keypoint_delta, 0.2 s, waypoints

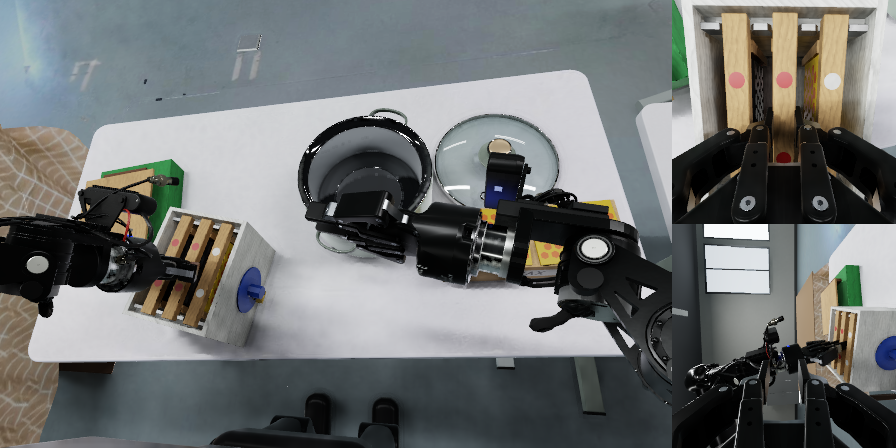R -85 388 180, -94 12 32, 12 99 -2, 30. L -358 580 195, 6 97 25, 97 0 -25, 21. Camera 726, -16 90 40, 98 18 0

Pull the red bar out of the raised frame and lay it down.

R500500500501504500499495500 L500476499479501506520501496
